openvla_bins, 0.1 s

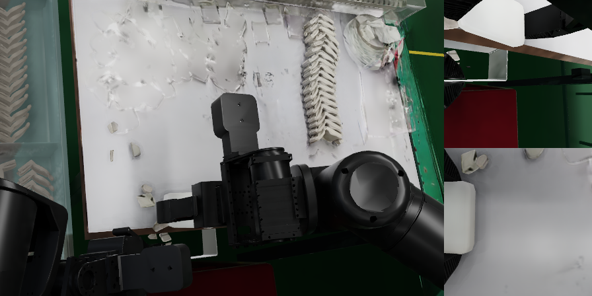R -47 91 755, -44 19 88, 89 -1 45, 72. L -83 164 765, 40 10 91, 10 98 -16, 2. Camera 697, 43 -27 -86

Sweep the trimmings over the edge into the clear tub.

129 130 127 128 128 128 88 128 128 128 128 128 128 0
